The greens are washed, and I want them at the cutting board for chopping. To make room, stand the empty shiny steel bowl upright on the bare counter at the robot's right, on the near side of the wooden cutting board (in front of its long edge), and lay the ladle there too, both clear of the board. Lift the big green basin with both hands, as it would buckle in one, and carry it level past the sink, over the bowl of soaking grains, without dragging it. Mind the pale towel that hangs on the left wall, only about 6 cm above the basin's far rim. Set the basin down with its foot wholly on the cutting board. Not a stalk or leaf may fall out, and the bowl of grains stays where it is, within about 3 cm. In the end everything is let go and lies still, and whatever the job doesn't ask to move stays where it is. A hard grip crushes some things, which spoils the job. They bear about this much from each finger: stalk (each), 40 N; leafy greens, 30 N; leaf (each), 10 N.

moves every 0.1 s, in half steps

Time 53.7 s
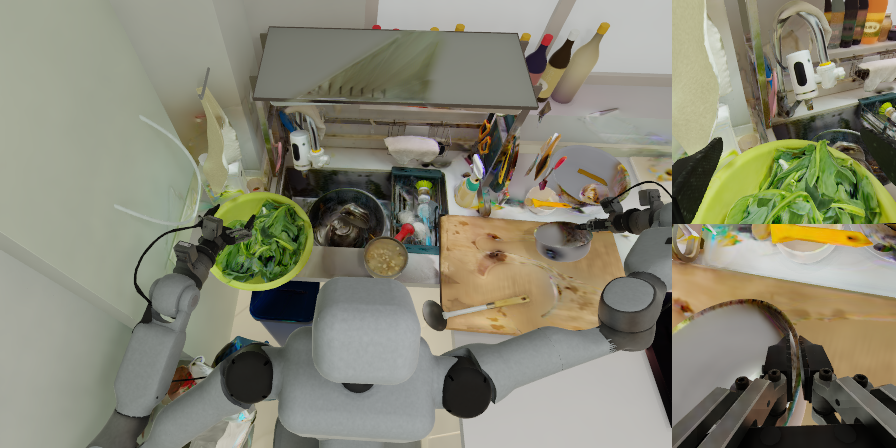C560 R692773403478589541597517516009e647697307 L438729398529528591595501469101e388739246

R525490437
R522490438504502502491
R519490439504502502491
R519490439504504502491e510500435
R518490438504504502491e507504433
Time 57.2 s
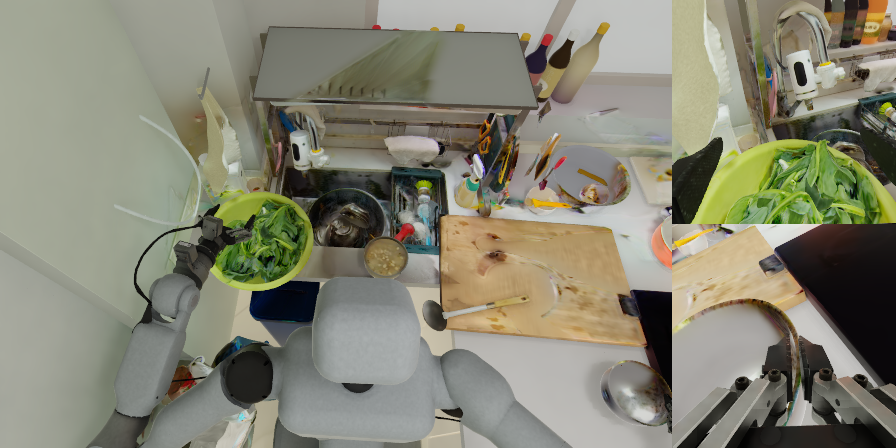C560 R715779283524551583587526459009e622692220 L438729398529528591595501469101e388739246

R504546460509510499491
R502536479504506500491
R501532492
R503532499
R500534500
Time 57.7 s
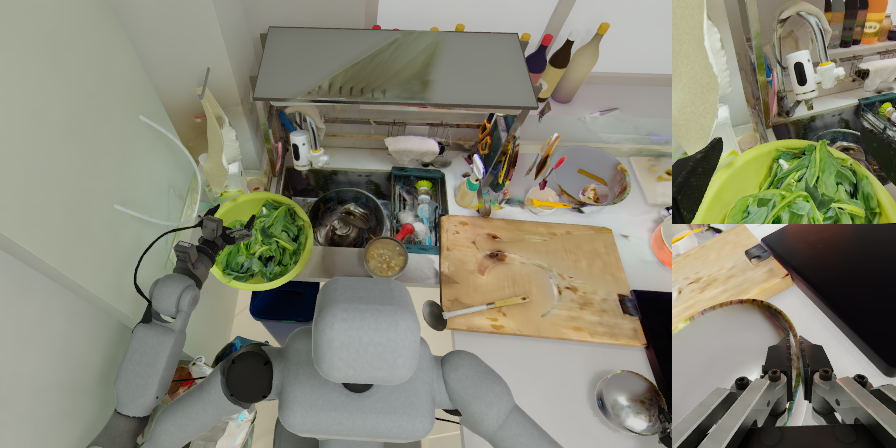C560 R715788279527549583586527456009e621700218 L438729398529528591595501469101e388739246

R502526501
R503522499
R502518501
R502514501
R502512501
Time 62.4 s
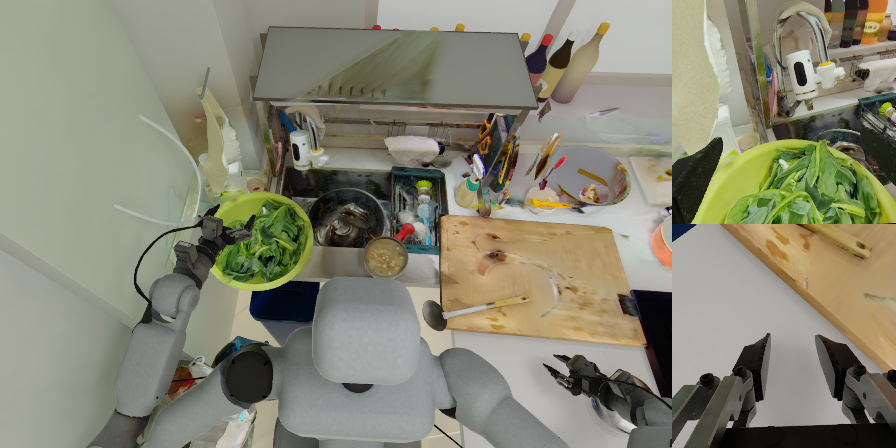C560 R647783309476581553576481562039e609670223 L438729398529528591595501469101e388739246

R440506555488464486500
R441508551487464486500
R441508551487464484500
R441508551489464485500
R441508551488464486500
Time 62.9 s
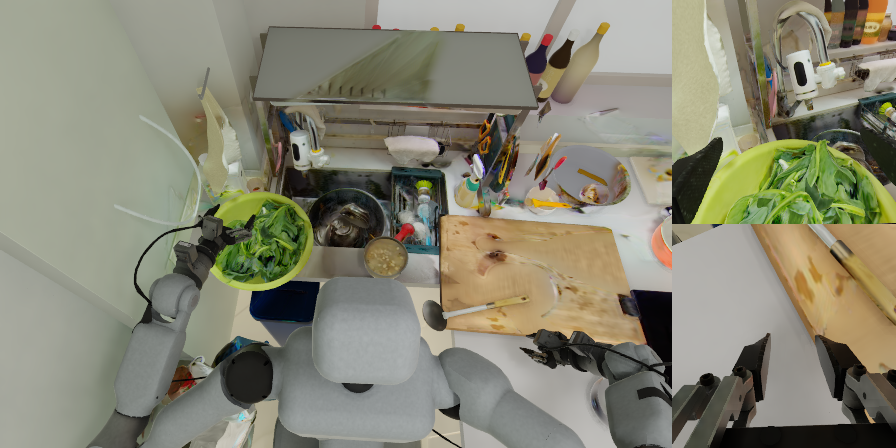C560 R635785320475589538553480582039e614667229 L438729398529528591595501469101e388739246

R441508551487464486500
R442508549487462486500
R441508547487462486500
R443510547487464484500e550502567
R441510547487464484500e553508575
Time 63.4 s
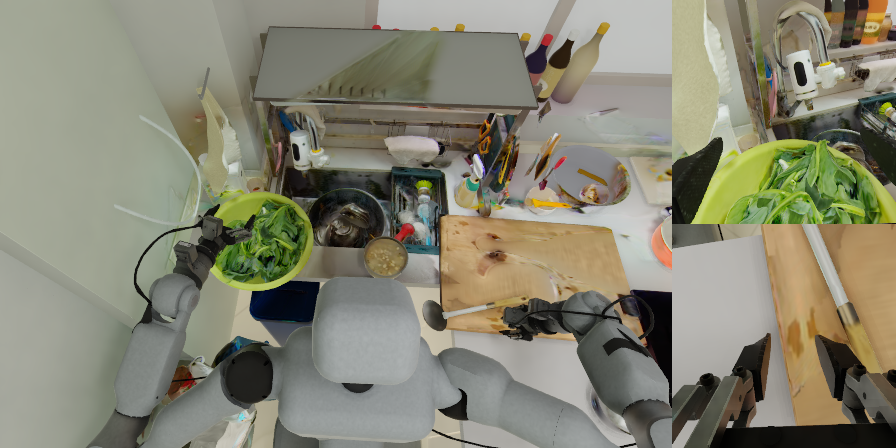C560 R621788334480596518520486597039e627669244 L438729398529528591595501469101e388739246

R442510545487462486500
R444508544488464486500
R463504530492478492500
R468502523494482493500
R475504522493482491500
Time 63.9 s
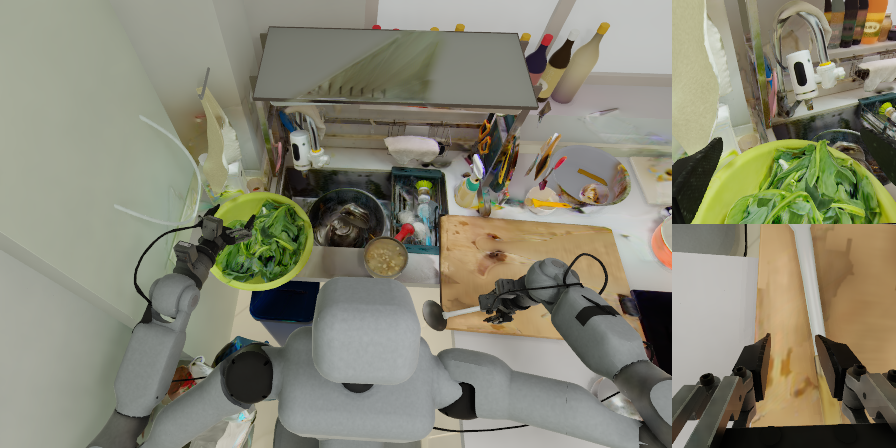C560 R611790343487599507496493600039e639676259 L438729398529528591595501469101e388739246

R471504522492482492500
R475504518493486495500
R486502513497492497500
R489500511497494497500
R490500509497494497500
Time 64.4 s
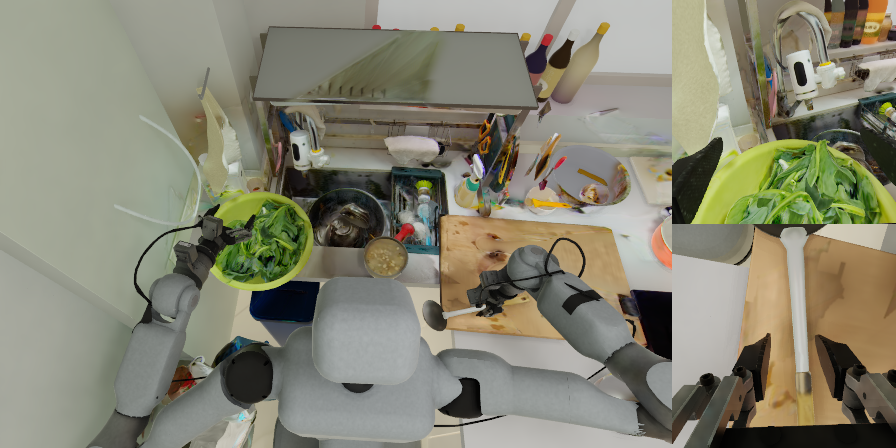C560 R607791346491600502486497599039e644683267 L438729398529528591595501469101e388739246

R490502509496494498500e506502527
R493500506496494498500e502496525
R493500506497494497500
R493500506497494497500
R491502505
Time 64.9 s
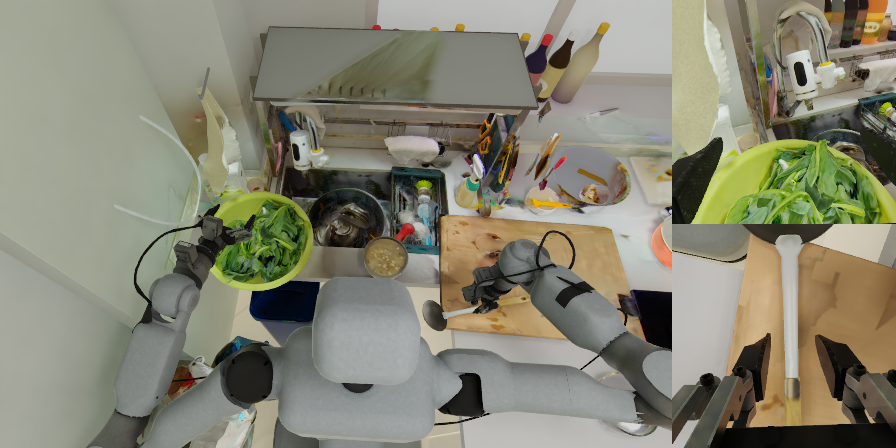C560 R604791349493600499481499598039e646685273 L438729398529528591595501469101e388739246

R494502504498498499500e497486518
Re493480512
hold
hold
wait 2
R499516497
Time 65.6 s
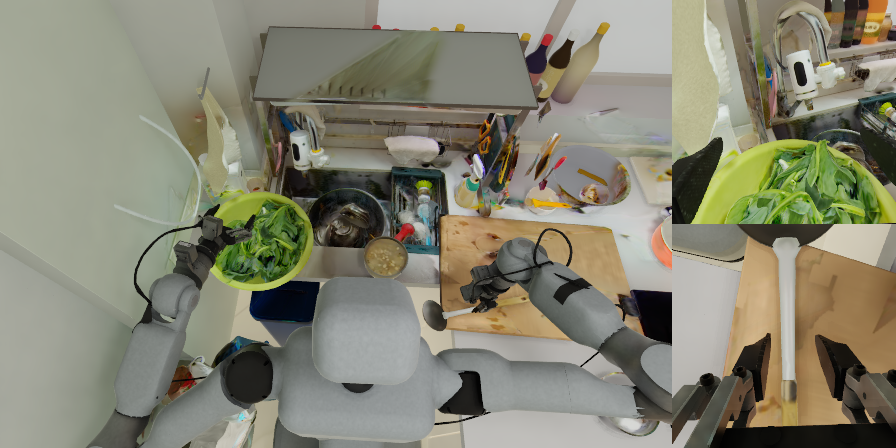C560 R604792349494600499480500598039e646684275 L438729398529528591595501469101e388739246

R498534495
R496544494
R495542491
R494532493
R496522494
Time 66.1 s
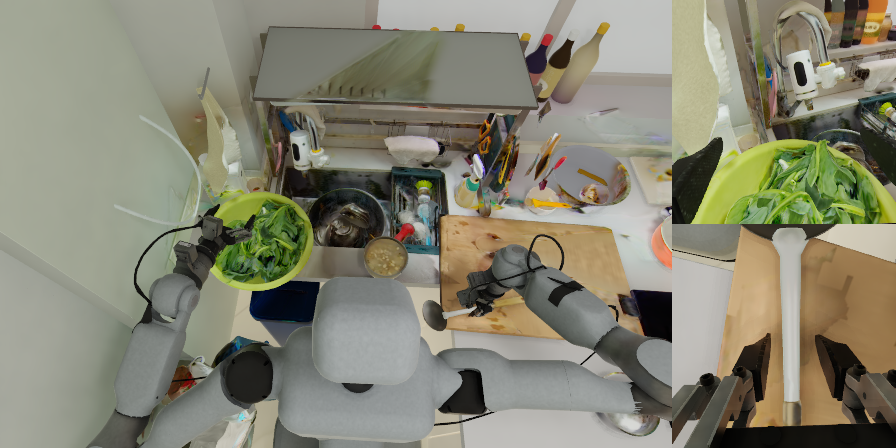C560 R604800349494600499480500598039e648687277 L438729398529528591595501469101e388739246

R497512497500500500460e499498506
R498506499500500500460
R497502497500500500472
R497502497500500500486
R497502497500500500486
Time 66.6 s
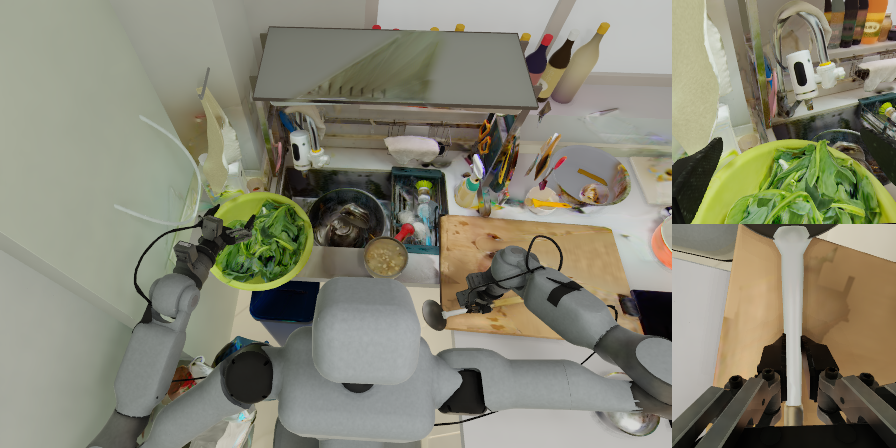C560 R603801349494600499480499598015e647686277 L438729398529528591595501469101e388739246

R497502497500500500486
R499486497
R499468497
R501450503
R501442503
R500462504
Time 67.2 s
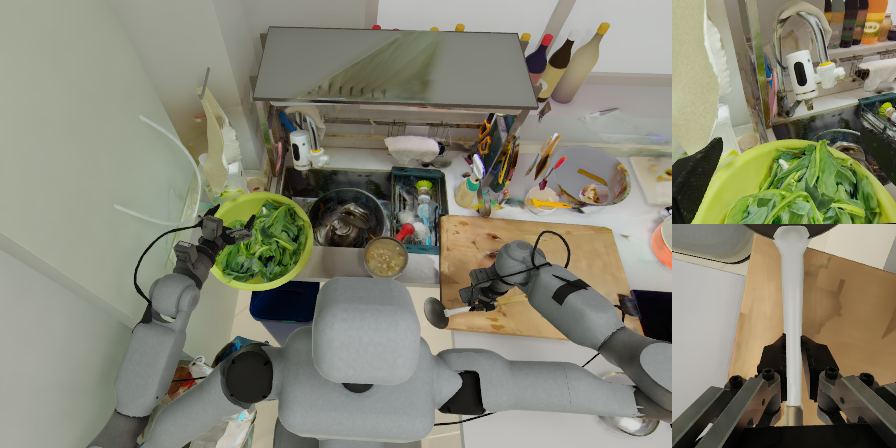C560 R603793348493600499481500598015e645682274 L438729398529528591595501469101e388739246

R502484505
R499498502
hold
R504496484
R510494467500502500490
R515492450
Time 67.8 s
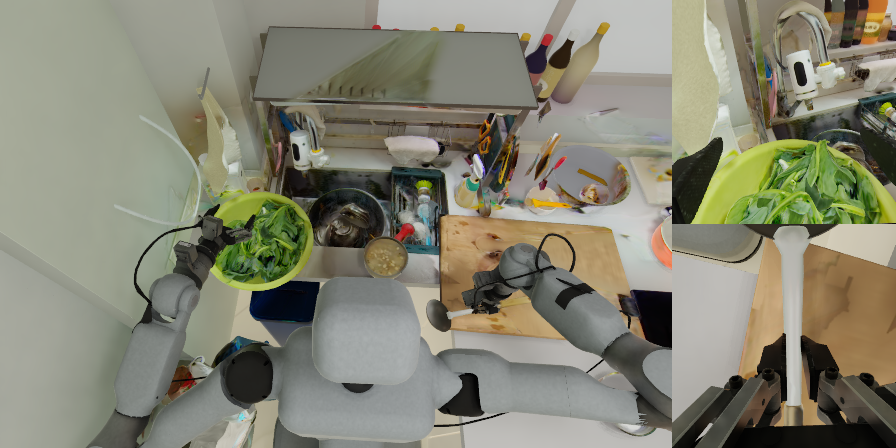C560 R605791344493600499481500598015e642677270 L438729398529528591595501469101e388739246

R519492441500504500490
R522492438
R524494438500506500490
R527496437500506500490
R528498438
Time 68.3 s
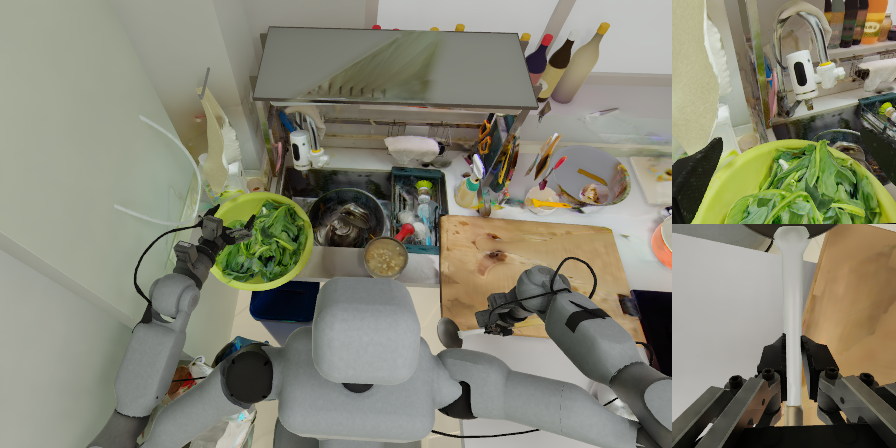C560 R611789328493600499484500599015e631665255 L438729398529528591595501469101e388739246

R535500443500506500490
R538502447500506500490
R543504449500506500490
R546506452500506500490
R556510461500508500490e474482485
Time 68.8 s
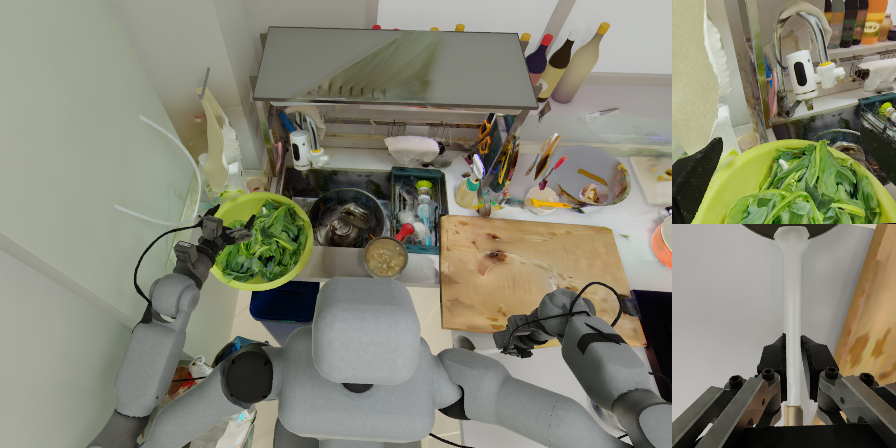C560 R619790316493600499487500599015e622660246 L438729398529528591595501469101e388739246

R560512467500508500490e482488492
R563514468501506498490
R564514471501506498490
R558524475500506500490
R552532481
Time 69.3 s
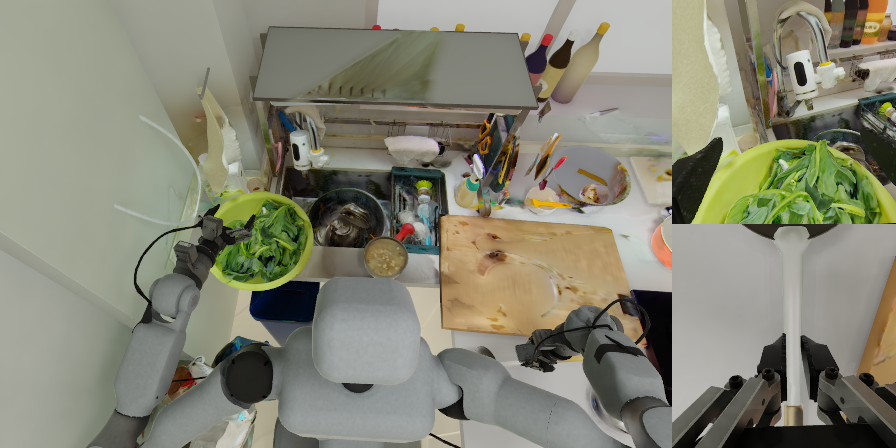C560 R634795308493600499492500600015e620660245 L438729398529528591595501469101e388739246

R531524487500504500490
R518524493
R512528498
R509530499
R509524499
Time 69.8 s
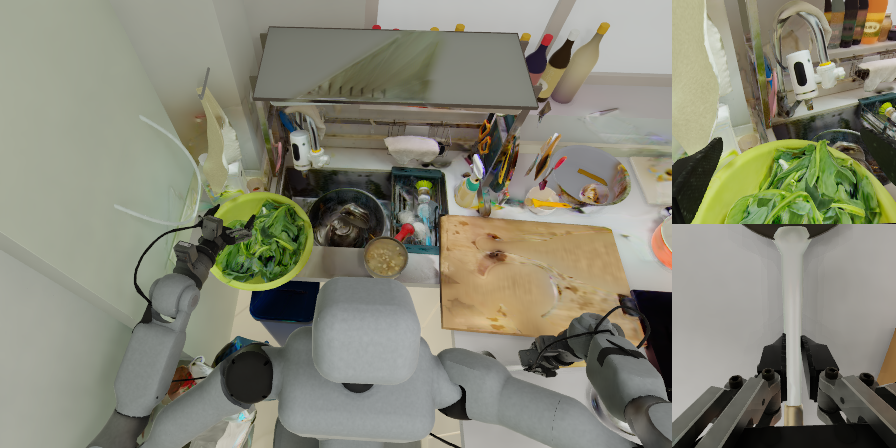C560 R638802307493600499493500600015e625663247 L438729398529528591595501469101e388739246

R507514499e506500511
R505512498e504498510
R505512498
R504514500
R504512500
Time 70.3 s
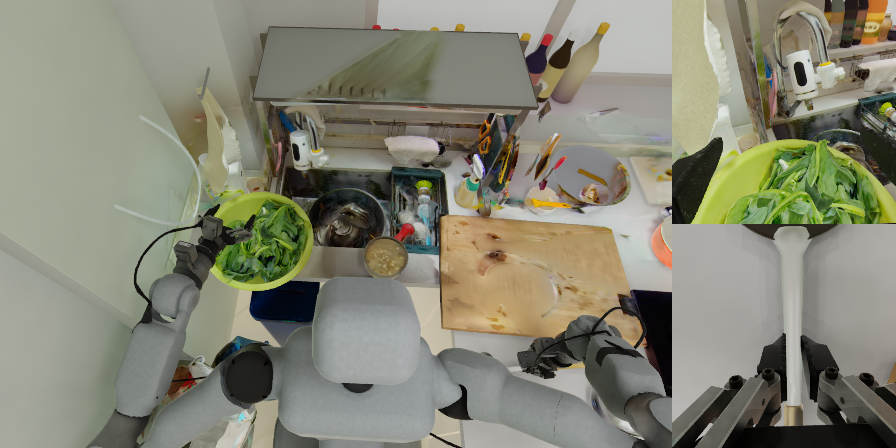C560 R638805306493600499493500600015e626664249 L438729398529528591595501469101e388739246

R504510500
R504510500
R504510502
R503506499
R504502500
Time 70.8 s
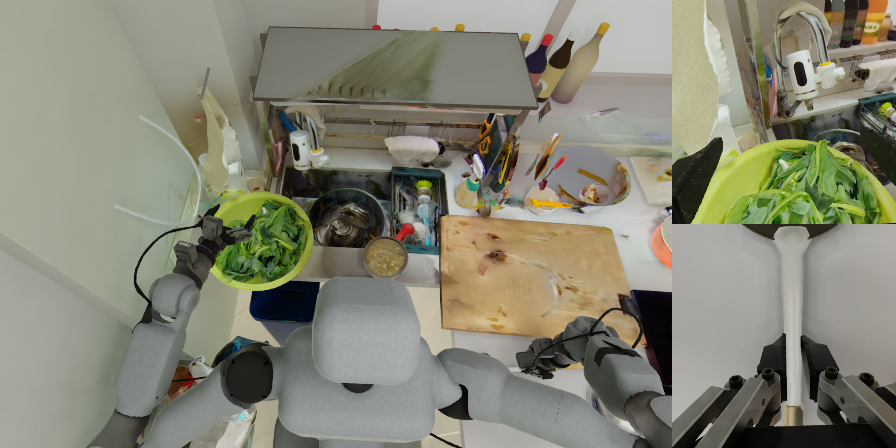C560 R638807307493600499493500600015e628665249 L438729398529528591595501469101e388739246

hold
hold
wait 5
R500500500500500500522 L491508492499496491500
R500500500500500500522 L482516486502492481500
R500480500500502500519 L473528478501490472500e539490438
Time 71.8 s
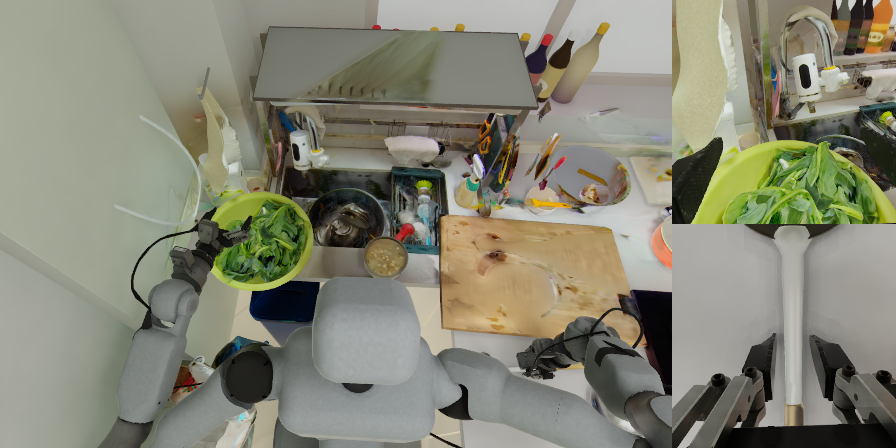C560 R639807306493600499494500600032e627664249 L435730396528524593596493472101e392740241

R502462501500502500506 L470536472499488467500e546484433
R489444511503506503500 L465544470495486465500
R475438522506510507500 L469540471498488464500
R463446532508516512500 L467538471500486463500
R451458540509522515500 L462538471500486463500
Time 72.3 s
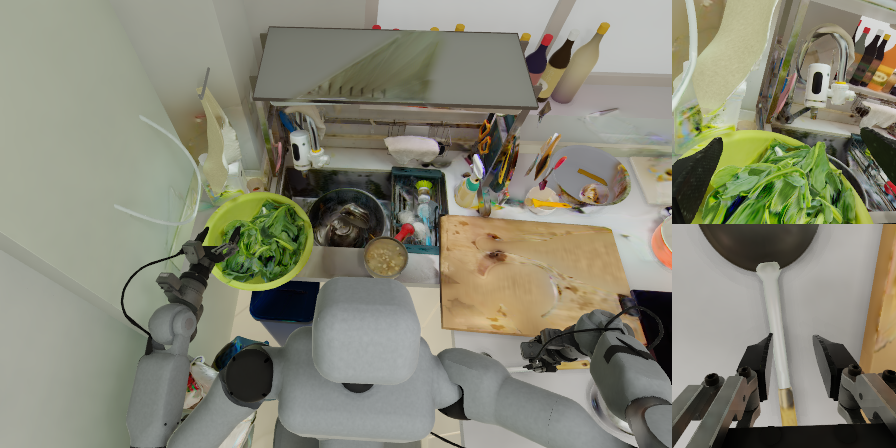C560 R634794311487599504505496600035e620659245 L426738389524516596592464483101e405741227

R446466540510524517500e480484496 L464538472500486465500
R446466540510524517500e480484496 L463538474500486465500
R447468538508524517500 L466538473500486463500
R445468537509524515500 L464540472500486463500
R444468539508524517500 L465542474500486463495
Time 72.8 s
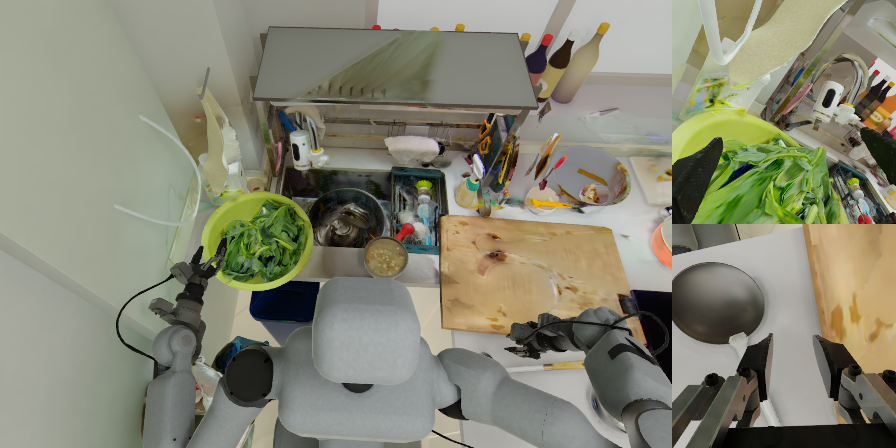C560 R623787320476596516527491596035e616656244 L418745383517510598579439492101e417744219

R443468541508522517500 L464542476500486465495
R443470541505520515500 L466546477500486465489
R443472543502518516500 L466548477500486463491
R441474542500516515500 L468554478500486463483
R442474540498514514500 L469556480501486466487
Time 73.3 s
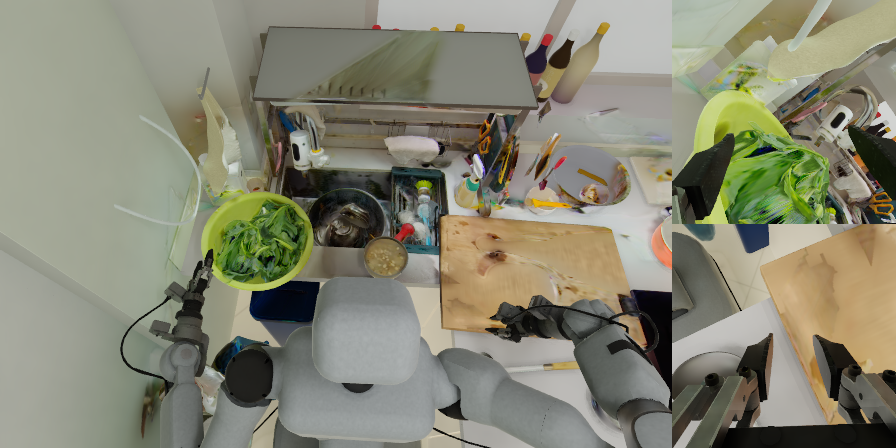C560 R609779333467591526548493587035e616656243 L409758377507505600554416501083e428748214

R440474540497512516500 L472560484501486466477
R441476542496512516500 L474564485500486465483e514506497
R441478542494510515500e518498529 L479564489501488468472e504502500
R441478542494508515500 L482566490499490471480
R443480543492508514500 L487556495499492478477
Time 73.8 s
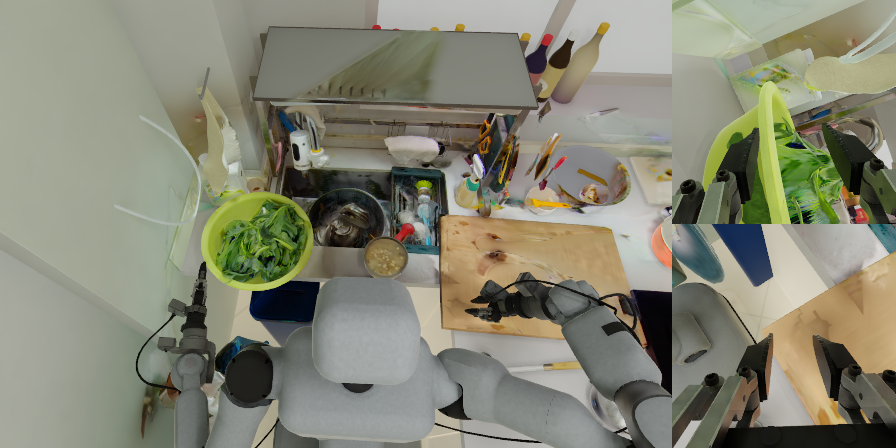C560 R595773343458587526558505581035e620657249 L403773374497505600529404505047e432750214

R444478546492508514500 L489542495501492483486
R446478546492508514500 L494520498501496492492e484490502
R446478546490508513500 L498508499e474480500
R446480546490506513500 L503504499
R445480548490504513500
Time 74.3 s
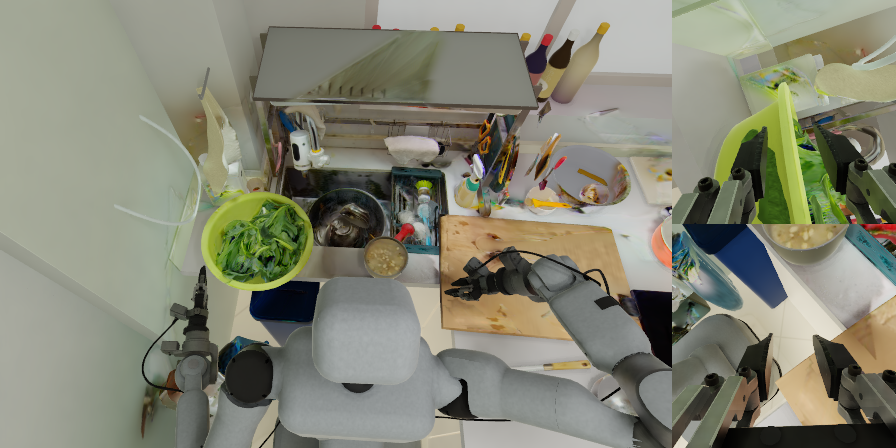C560 R581768355449583521563519575035e628660260 L402777373495504600524403505037e430750214

R445480548489504515500
R447478549489504515500 Le485486500
R447480547487504514500e512496575 Le482484501
R447480549487504514500e498480582
R449484548486504512500
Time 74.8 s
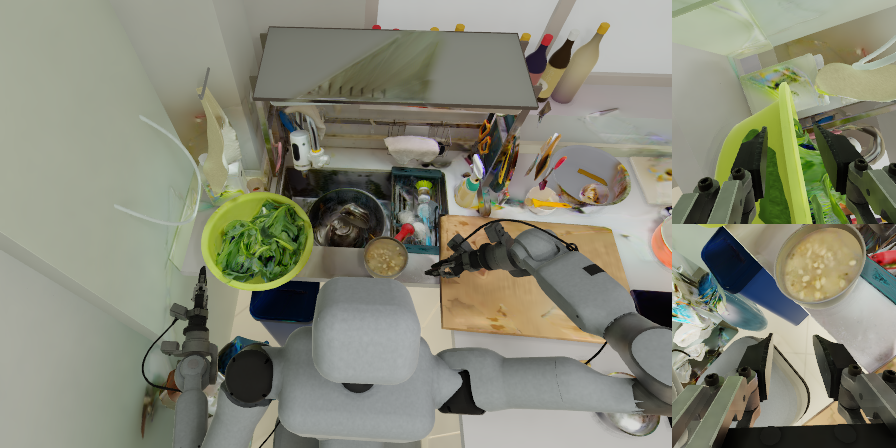C560 R569763365440578516563534570035e633662275 L402777373495504600524403505037e429748214

R447484547486502513500
R445484548487502514500e478476588
R445486548487504516500e464466591
R446490545486504513500 Le486488503
R446492545486504513500 Le484488502
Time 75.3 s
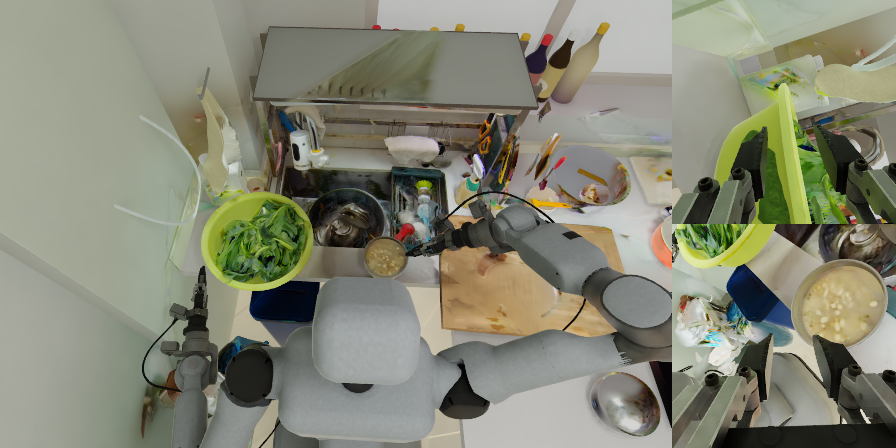C560 R554759378430571508560552561035e628658297 L402777373495504600524403505037e428747214

R442492545487504514500
R442492545489504515500e461488577
R443496543489506515500e455486574
R443500543489506515500
R440504540489508515500
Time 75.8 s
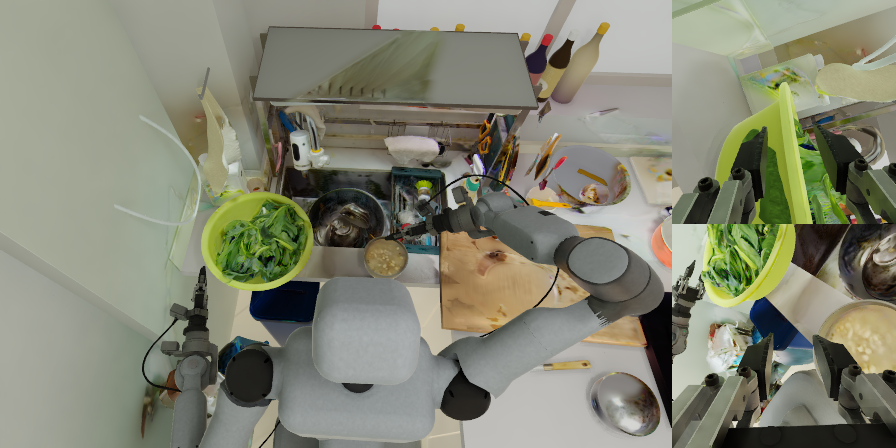C560 R541758388422563506556564553035e622657314 L402777373495504600524403505037e427747214

R437502541489508515500
R436506538492508514500
R438510539492510514500
R438514534492512514500e476518553
R436516534494512515500e481524550
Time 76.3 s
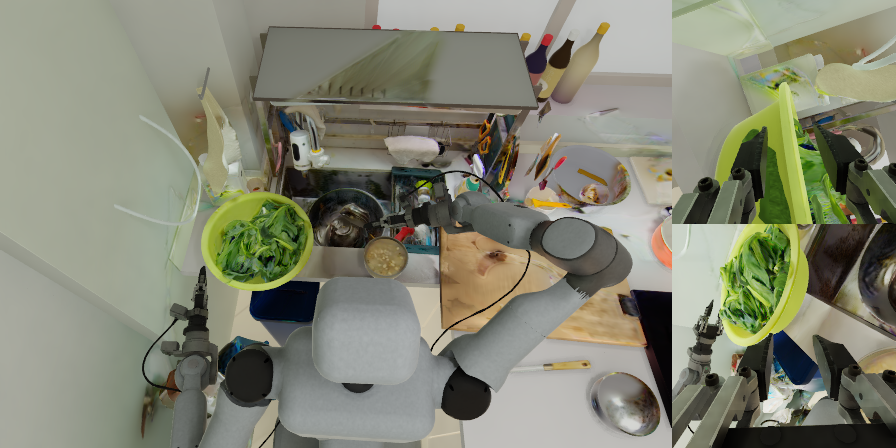C560 R526760399415553509551575542035e617661327 L402777373495504600524403505037e427746214

R436520529494512515500
R436522529494512515500
R437526525496514514500
R437530525497514512500e517560537
R435534516497514512500e526572535
